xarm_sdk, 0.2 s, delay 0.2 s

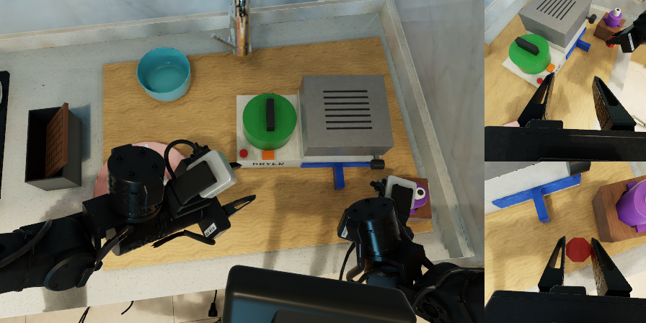R 336 -165 78, 63 -10 -77, -17 -99 -1, 29. L 328 64 200, 52 -70 -49, -80 -59 0, 45. Camera 208 44 702, 30 4 -95, 13 -99 0
right.set_servo_cartesian([335.8, -165.3, 77.8, -179.4, -39.4, -10.3])
right.set_gripper_position(262)
left.set_servo_cartesian([328.0, 64.1, 199.9, -179.7, -60.5, -53.8])
left.set_gripper_position(409)

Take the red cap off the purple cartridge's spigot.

right.set_servo_cartesian([328.0, -156.3, 50.6, -179.5, -39.4, -11.1])
right.set_gripper_position(0)
left.set_servo_cartesian([328.0, 64.0, 199.8, -179.6, -60.5, -53.9])
left.set_gripper_position(414)
